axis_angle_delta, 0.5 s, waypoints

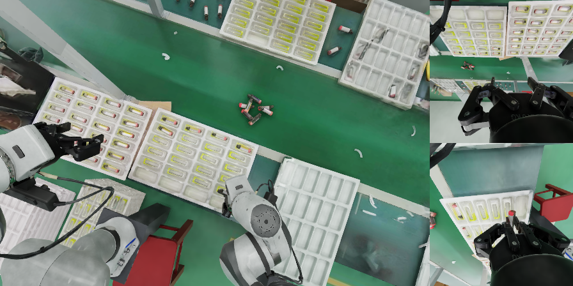R 313 8 100, 0 20 -98, -100 9 1, 18. L 350 417 398, 48 -1 -88, -1 100 -2, 88. Camera 367 76 930, 13 6 -99, 36 -93 -1

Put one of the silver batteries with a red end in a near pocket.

right position: -5.8 -0.4 -3.9; rotation: -0.10 -0.18 0.98 5.3; gripper: 0.0
